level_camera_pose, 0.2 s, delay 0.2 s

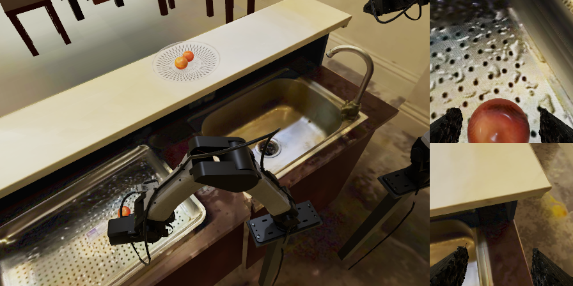R 490 449 918, -28 59 76, 94 0 34, 51. L -228 781 400, -18 68 71, 97 -1 25, 59. Camera 814, -5 77 63, 100 6 0
R622612479472559576594500534051 L443695350482568571597499525059

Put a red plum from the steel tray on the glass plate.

L443698350482568571597499525051
